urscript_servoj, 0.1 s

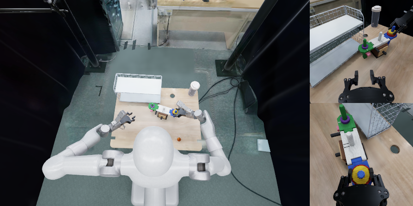R joints 7 41 -20 -94 9 29 49, 433 -164 138, 36 60 -71, 86 -51 0, 46. L joints 8 81 37 -116 -54 -7 -7, 364 195 216, 62 -63 -47, -71 -70 0, 31. Camera -17 -4 1415, 38 2 -92, 3 -100 -1
servoj([0.1218, 0.7083, -0.3533, -1.6462, 0.1554, 0.5142, 0.8529]) # right
rq_move(88) # right
servoj([0.1423, 1.4185, 0.6447, -2.0171, -0.9482, -0.1280, -0.1160]) # left
rq_move(142) # left

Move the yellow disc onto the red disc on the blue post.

servoj([0.1271, 0.7089, -0.3575, -1.6477, 0.1526, 0.5249, 0.8546]) # right
rq_move(28) # right
rq_move(141) # left
